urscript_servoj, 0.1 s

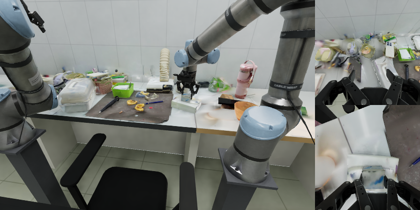R joints -47 -97 -122 -51 90 -119, 421 -284 65, 0 0 -100, 31 95 0, 54. L joints -45 -52 -110 -85 71 42, 374 556 423, 50 2 -87, -2 -100 -3, 88. Camera -445 -232 484, 86 13 -49, 15 -99 0
servoj([-0.8122, -1.6919, -2.1315, -0.8910, 1.5692, -2.0714]) # right
rq_move(98) # right
servoj([-0.7910, -0.9152, -1.9138, -1.4835, 1.2307, 0.7311]) # left
rq_move(0) # left

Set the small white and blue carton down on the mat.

servoj([-0.7689, -1.6341, -2.0913, -0.9866, 1.5691, -2.0282]) # right
rq_move(215) # right
